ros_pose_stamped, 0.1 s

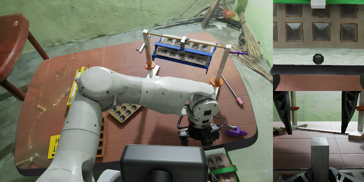R 150 -151 44, 97 23 -4, 23 -97 0, 14. L 255 -124 81, -24 -4 -97, -23 97 1, 82. Camera -4 -11 851, 54 17 -82, 9 -99 -14
right_pose: {position: {x: 0.1502, y: -0.1512, z: 0.0445}, orientation: {x: -0.717, y: -0.083, z: -0.687, w: 0.082}}
right_gripper: {position: 0.0139}
left_pose: {position: {x: 0.2547, y: -0.1238, z: 0.0808}, orientation: {x: 0.115, y: -0.986, z: 0.009, w: 0.120}}
left_gripper: {position: 0.0820}

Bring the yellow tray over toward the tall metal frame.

right_pose: {position: {x: 0.1497, y: -0.1532, z: 0.0522}, orientation: {x: -0.715, y: -0.081, z: -0.689, w: 0.080}}
right_gripper: {position: 0.0000}
left_pose: {position: {x: 0.2614, y: -0.1225, z: 0.0885}, orientation: {x: 0.117, y: -0.986, z: 0.010, w: 0.121}}
left_gripper: {position: 0.0824}
